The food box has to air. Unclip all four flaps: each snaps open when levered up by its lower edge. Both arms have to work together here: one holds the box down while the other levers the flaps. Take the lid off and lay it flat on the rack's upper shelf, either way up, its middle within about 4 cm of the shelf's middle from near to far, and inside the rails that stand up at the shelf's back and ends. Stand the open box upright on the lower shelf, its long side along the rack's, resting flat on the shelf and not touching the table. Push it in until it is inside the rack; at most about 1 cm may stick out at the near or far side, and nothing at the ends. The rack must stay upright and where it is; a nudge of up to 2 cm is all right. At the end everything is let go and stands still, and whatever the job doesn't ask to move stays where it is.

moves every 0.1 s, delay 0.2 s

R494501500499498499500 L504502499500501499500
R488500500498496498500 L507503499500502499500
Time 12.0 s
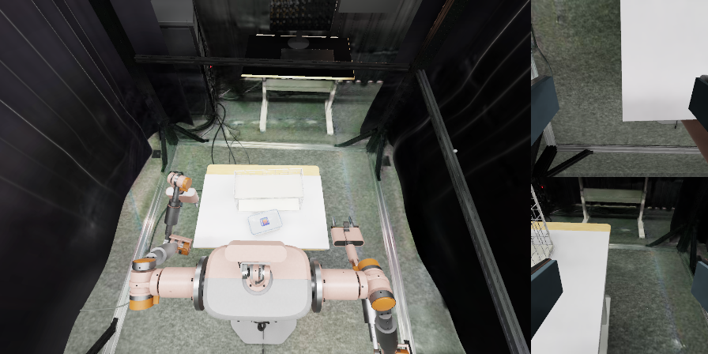C560 R602821372502537593600498499078e611797221 L394821391499600499600501494078e386802332

R473503499494491496500 L520508497502505497500
R460504498491488494500 L530513495504508495500
R448505498490484493500e507516527 L541519493507511493500
R442506498489482492500 L547522492509512492500
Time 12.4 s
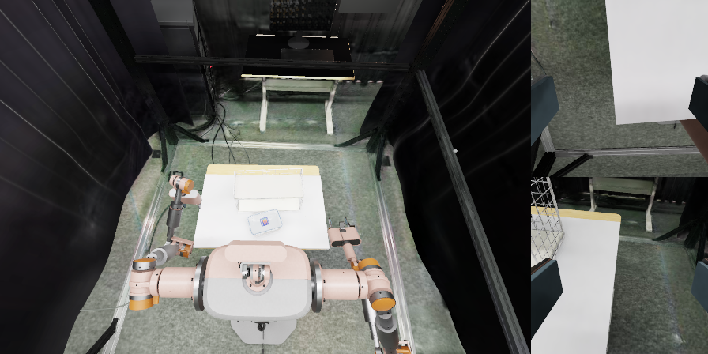C560 R593824371494546589599493510078e614799226 L402825390504600502599496487078e388805327

R440507498488481492500 L550522491510513491500
R439506498488481491500 L549522491510513491500
R439505499488481491500 L547522492512513491500
R439505499488482492500 L546522493514514490500
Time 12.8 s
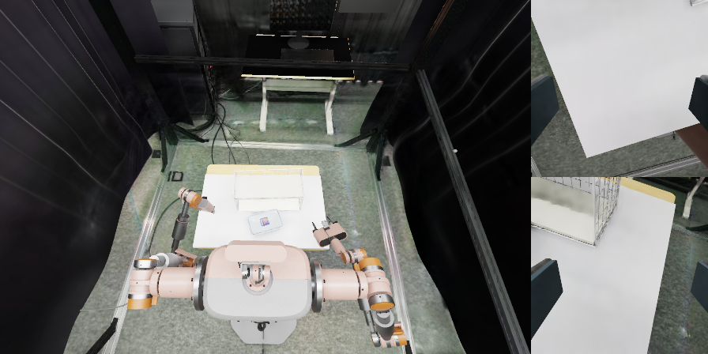C560 R569829370479563574591485538078e613808243 L423833387519597515593487467078e391811313

R441505500488482492500 L544522494515514490500e487511455
R442506501488482492500 L542521496516513490500e484508455
R445505504489484493500 L539521498518514490500
R447506506490485493500 L537521499519513489500
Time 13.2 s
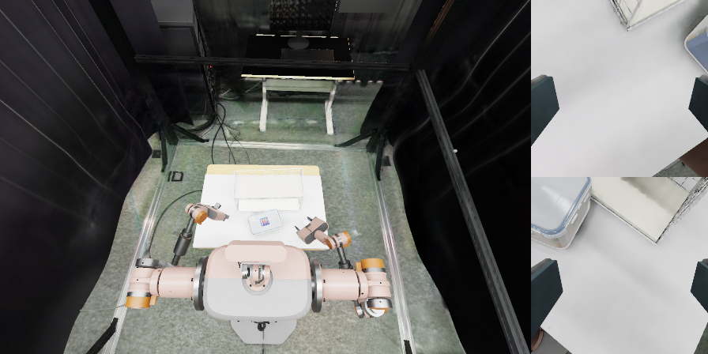C560 R545833369470579554575485564078e603816268 L442841386539587531582483445078e389816295

R449506508491485493500 L535521500520512489500
R452506510491486493500 L534521501520512490500
R455506513491487494500 L529519501517509491500
R457507514491488494500 L525517501515507492500
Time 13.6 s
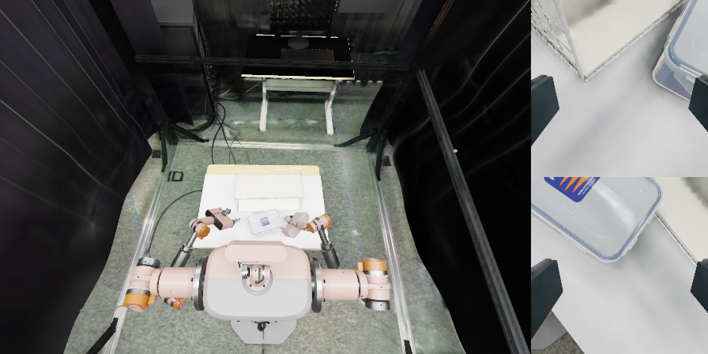C560 R524837372469589534558489581078e588816292 L459847387559566546567492426078e384817279

R460507515492489495500 L516513500510504495500
R461506516492489495500e477479549 L509510499506501498500
R465506515493490495500e482478547 L503505500
R470505514495491495500 L500503500
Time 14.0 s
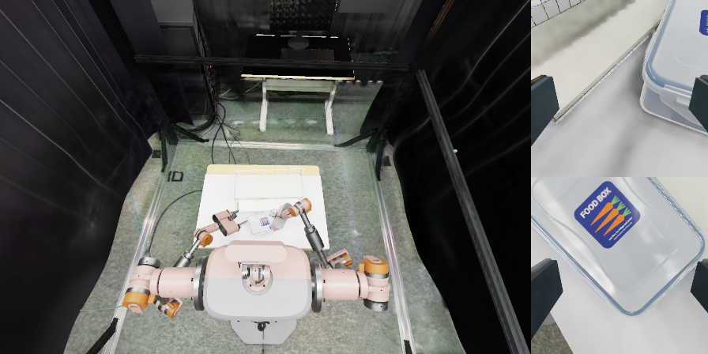C560 R507840378472594517543496590078e576810310 L466851387567552552561500421078e381816274

R480503510496494497500 L499502500
R487501506498497498500 L499501500
R494500503e503493514 L499501501
R498499502e507496510 L498502501
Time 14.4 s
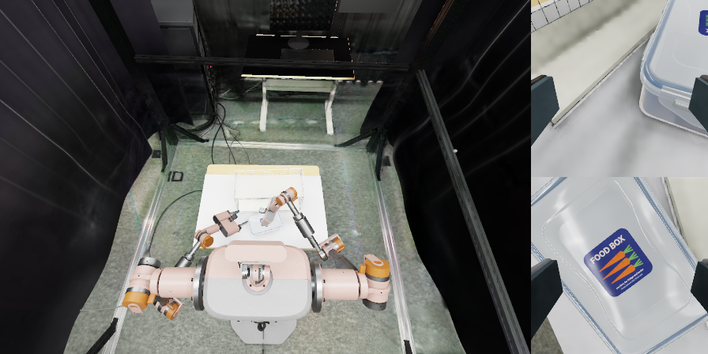C560 R499842381476597508534501594078e570804322 L467852387567552553561500421078e381816273

R502499503
R501500502
hold
hold
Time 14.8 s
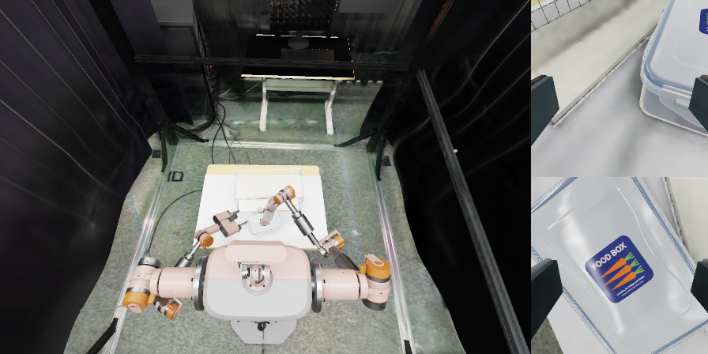C560 R498842382476597508533500594078e571803324 L466852387567552552561501421078e380816273

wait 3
L500502500500501499460
L501504500501502498460
L500509501503503496460
Re510497509 L500513501504505494460
Re512496511 L499517501504506493472
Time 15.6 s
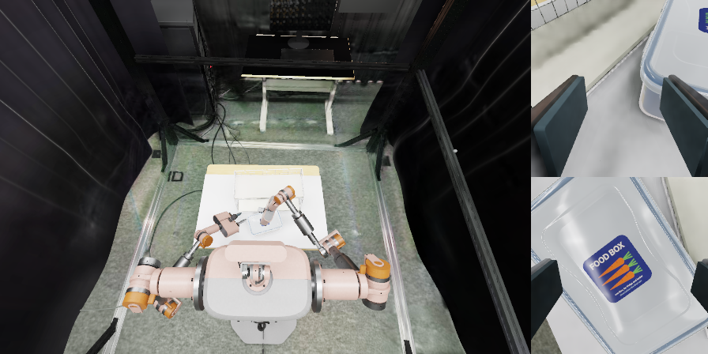C560 R498842382476597508533500594078e572803325 L467854387571549552559500419029e375815277

L498518502504506493493
L501518503503505494500
L503517504502504495500
Re511496511 L509514507501502496500
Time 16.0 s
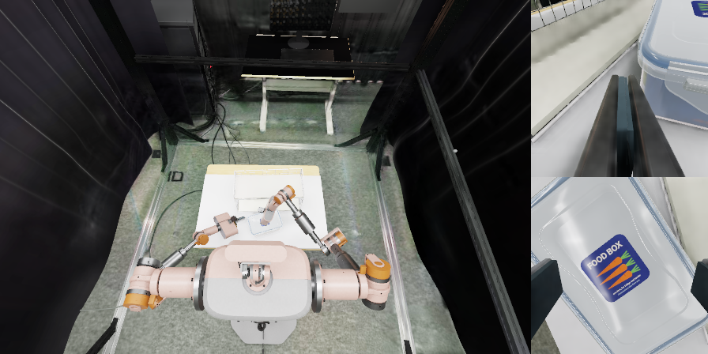C560 R498842382476597509533500594078e574802327 L468860387579537548552501414000e362811288

Re512495512 L515511510499501497500
L520507511
L521506511
L517504503
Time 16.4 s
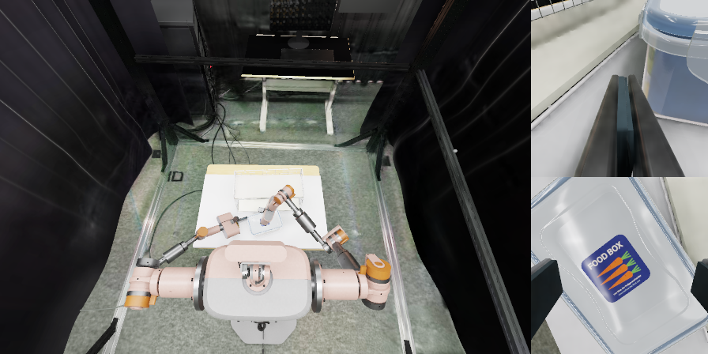C560 R498842382476597509533500594078e576801329 L473865390582534546549500413000e362809297

Re509496509 L513502496
Re510495510 L509500490500501500500
L505500487500502500500
L503500485500505500500e501502492
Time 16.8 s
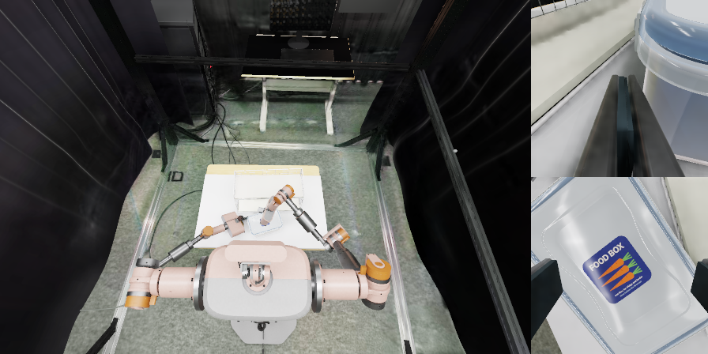C560 R498842382476597508534500594078e577800331 L479866390582534546549500413000e366811298

L502500485500506500500
L501499487500506499500
Re508495508 L501500486500506499500
Re509495509 L500500486499506500500
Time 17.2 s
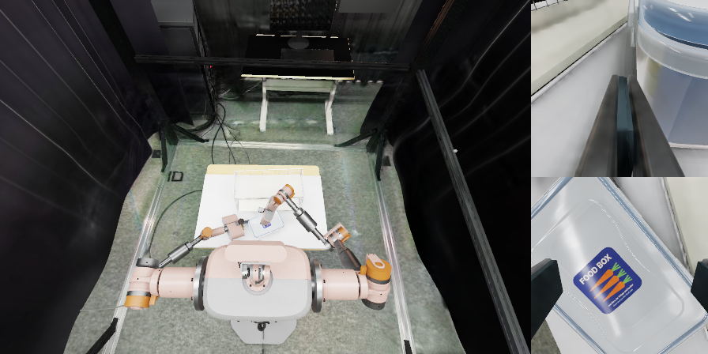C560 R498842382476597508534500594078e579799332 L480866384586534539541501409000e366811296

L500500486499507500500
L500500486500507500500
L500500487500506500500
R501502494500495500500 L501500486500506500500
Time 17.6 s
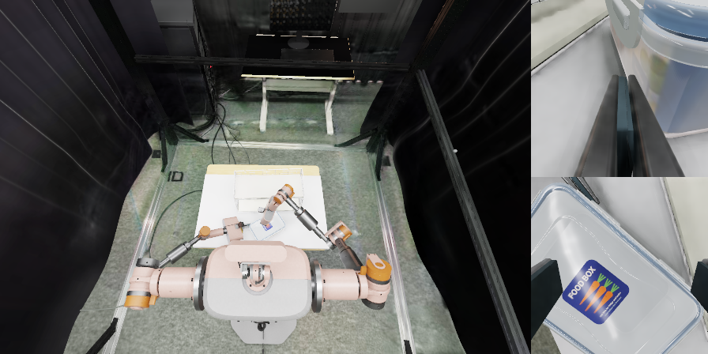C560 R498842382476597508534500594078e581799334 L480866378589534531532500405000e364811296

R502504489500490500500e513498505 L500500486500506500500
R504507482499484500500e516499504 L494499490500505501500
R507510478500479500500 L488499495499504502500
R506512481500482500500 L483495497499503503500
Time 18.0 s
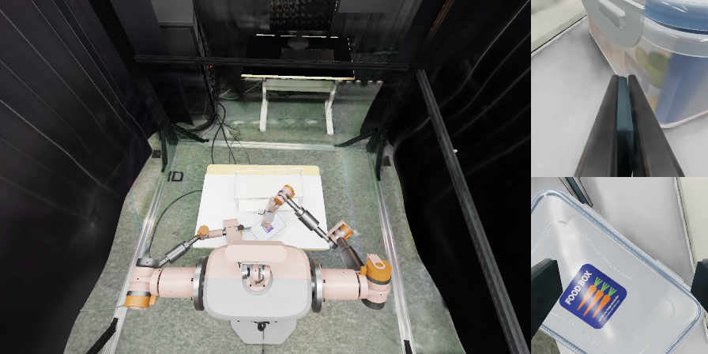C560 R498843378475597505519500598078e583799334 L479866372591534523525500403000e362810296

R505513484500486499500 L480492497500503503500e482491501
R503515491500493499500 L480488494500503504500e479489499
R501516496 L481485493499503504500
R500512498 L487488493501503503500
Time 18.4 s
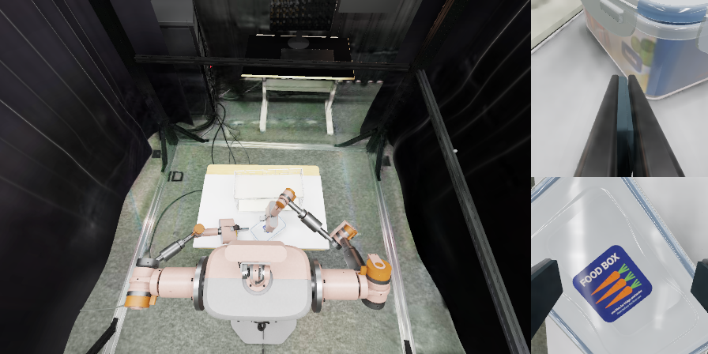C560 R500848372475597500499499600078e587799333 L472863372590539519521499402000e356806298

R501508499 L492493495500502502500
R501504500 L497497498
hold
hold
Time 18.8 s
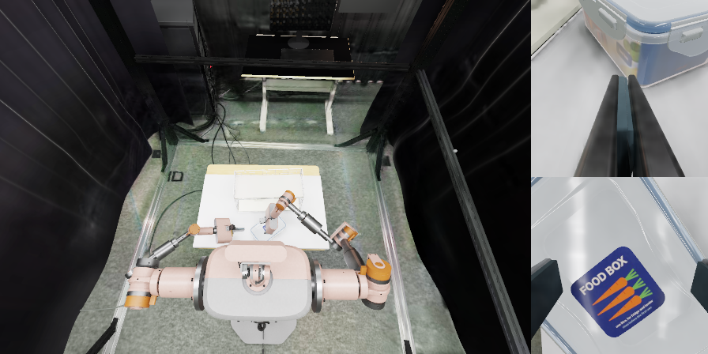C560 R500851371475597500499500600078e588800332 L468860369590541516518500402000e350803298

hold
hold
hold
hold
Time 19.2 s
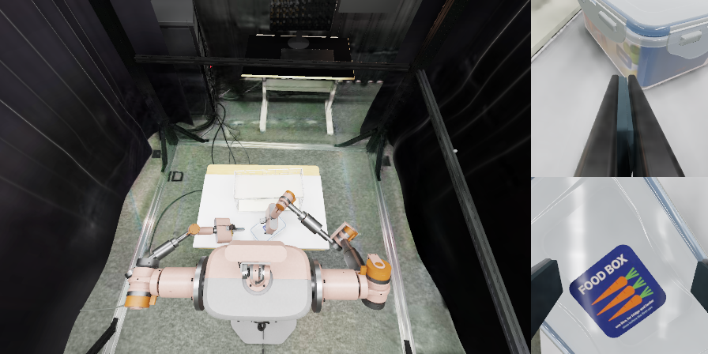C560 R500852371475597500499500600078e588800332 L468860370590541516518500402000e351804298

R500501500 L502501501
R500502500 L504503503501499499500
R500504500 L510507506501498498500
R500505500 L515511508500498496500
R500504499 L518513510500498496500
R500503500 L519512511500498496500
R500502500 L520510512501498496500
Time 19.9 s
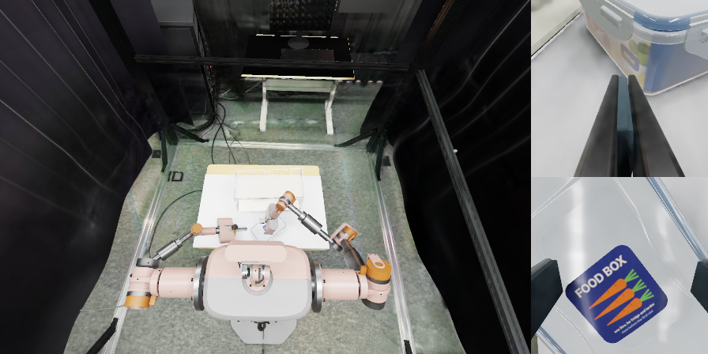C560 R500853371475597500499500600078e588801332 L473864372591538519520500402000e357807298

L520508513500498497500
L521506514
L521504514
L518502505
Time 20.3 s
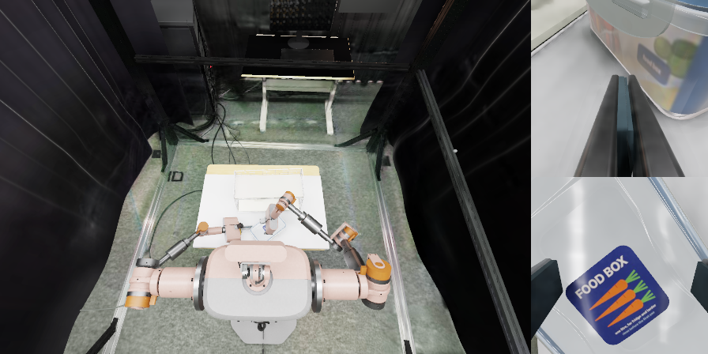C560 R500853371474597500499500600078e588801332 L481867377592534521522500402000e367811299

L515501496e512505496
L510500492e508504493
L508500492
L505498495
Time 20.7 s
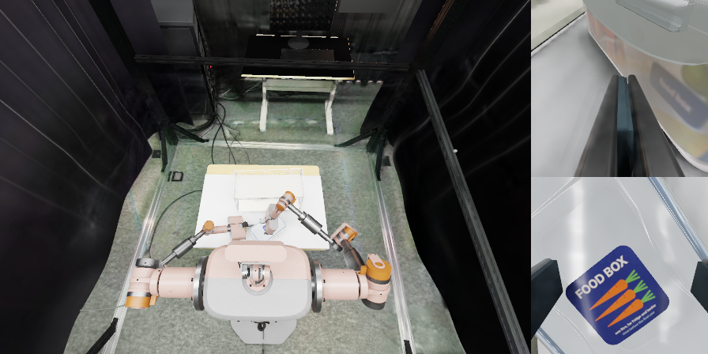C560 R500853371474597500499500600078e588801332 L487869378591535521523501403000e372812301

L504496495
L502492496
L502488498
L501487500
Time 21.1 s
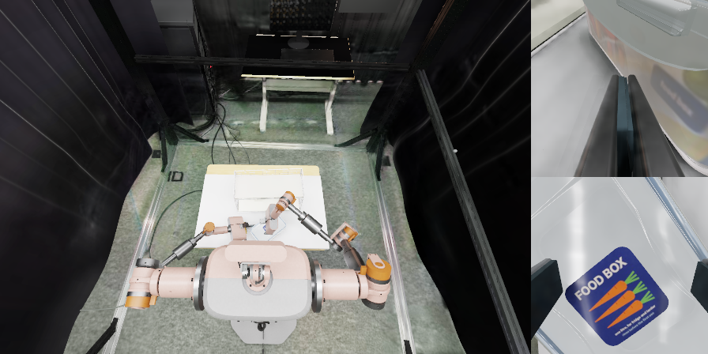C560 R500853371474597500498500600078e588801332 L487868377591535522523501403000e371812300

L501488500
L499489501
L497490503
L497490506
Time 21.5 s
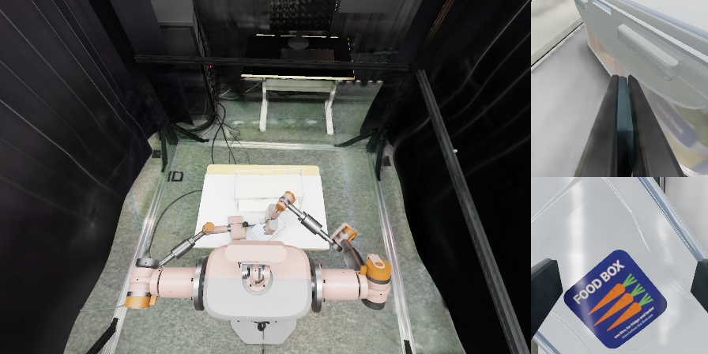C560 R499853371474596500498500600078e588801332 L486864377591536521522501402000e369811301

R502502501 L496490508
R502502500 L496490508
R503502500 L497489508
R503503500 L488496493500501499500
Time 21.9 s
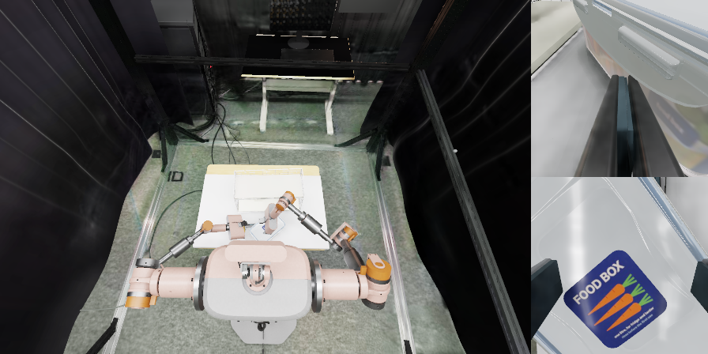C560 R498852372472596500498499600078e588801332 L484863378591536520521501402000e367810301

R503503499 L478504477500502500500
R503503500 L475509467499502501500
L474513467499502502500e484498471
L486512467499503503500e490499475
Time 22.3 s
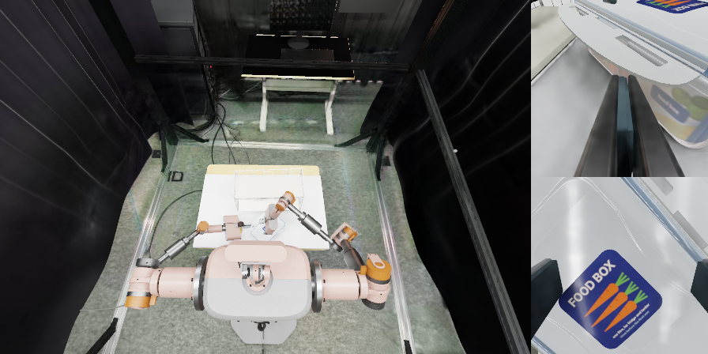C560 R499853371474596500499500600078e588801332 L478862372592535518519501402000e362809297

L496511466499503503500
L509508466499504503500
L518507468499504504500
L523505477500503503500
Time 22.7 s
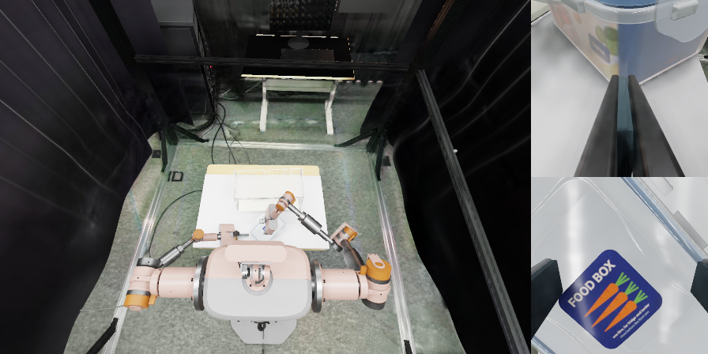C560 R499853371474596500499500600078e588801332 L475867359591540514515500401000e359809289

L524504484e515508494
L521503498e518508499
L517501507
L512500509
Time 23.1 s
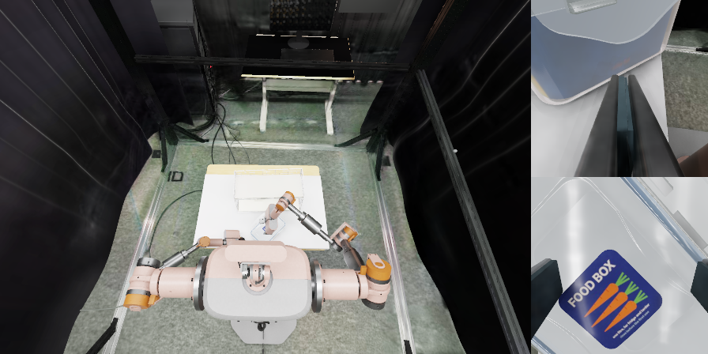C560 R499853371474596500499500600078e588801332 L484869352590542511512500401000e361810288

L508500508
R500500500 L500500500
L500500500
L501502501
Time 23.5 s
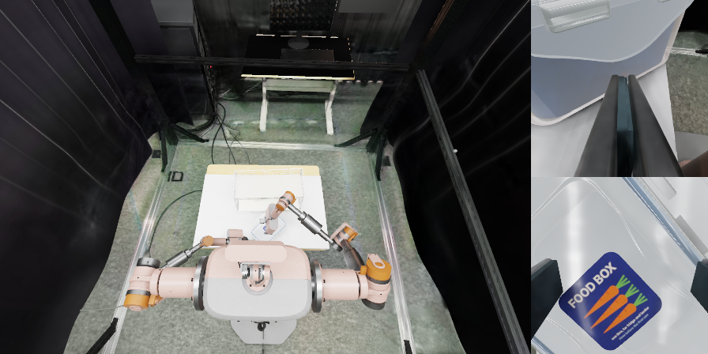C560 R500853372475597500498499600078e588801332 L486868354590542512513501401000e364812289

L502500503
hold
hold
R500502499 L499498499
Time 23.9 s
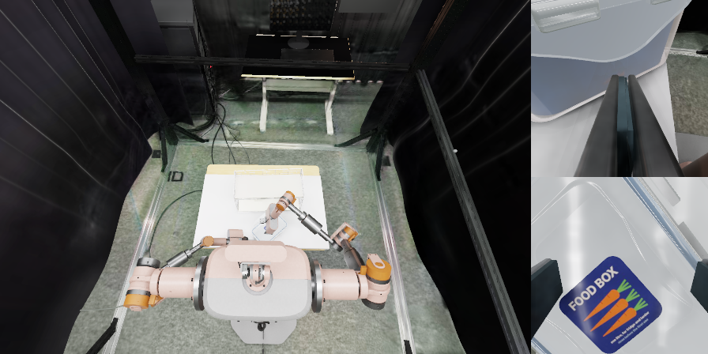C560 R500853372475597500499499600078e588801332 L486868353590542511513500401000e364812289

R500502499 L499495498
L502496501
L505499504
L505498503
L502497502
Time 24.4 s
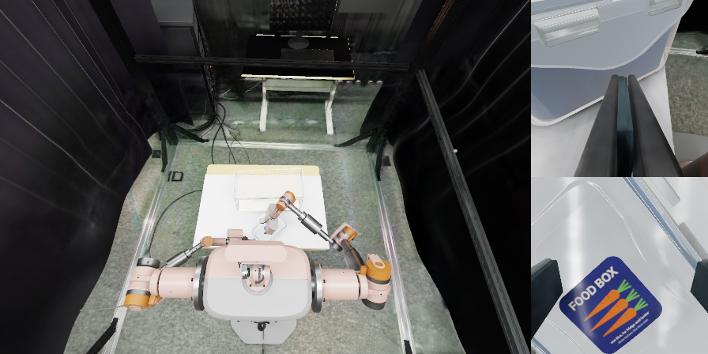C560 R500853372474597500498499600078e588801332 L486867354590542511512500401000e364811289

L500493501
R500501498 L500488500
R500501498 L499487499
R500502499 L499488498
